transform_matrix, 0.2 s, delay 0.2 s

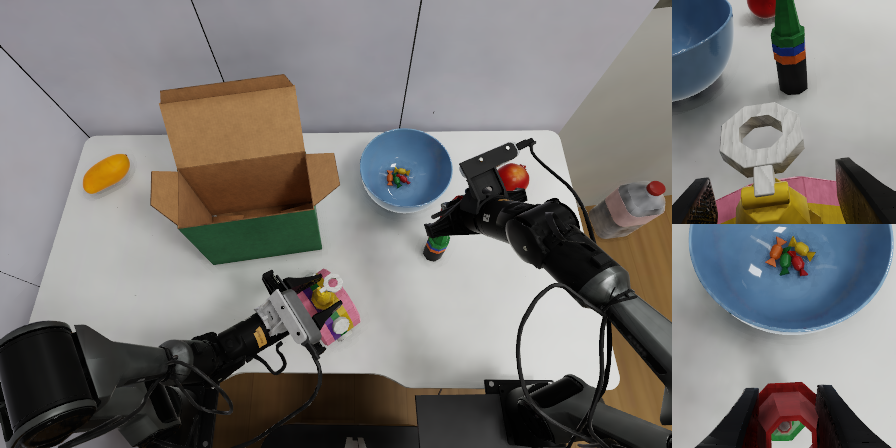R 314 -183 225, 55 21 -80, 37 -93 0, 26. L 185 42 147, 54 -76 -37, -82 -58 -2, 55. Camera 1 -3 862, 41 3 -91, 0 -100 -4
right matrix: 0.748 0.366 0.554 0.314 0.297 -0.931 0.214 -0.183 0.594 0.005 -0.805 0.225; gripper: 0.026
left matrix: 0.200 -0.816 0.543 0.185 -0.309 -0.578 -0.755 0.042 0.930 -0.016 -0.368 0.147; gripper: 0.055

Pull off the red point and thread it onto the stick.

right matrix: 0.751 0.367 0.549 0.311 0.300 -0.930 0.211 -0.182 0.588 0.007 -0.809 0.187; gripper: 0.000
left matrix: 0.246 -0.821 0.515 0.185 -0.358 -0.570 -0.739 0.041 0.901 -0.003 -0.435 0.151; gripper: 0.056
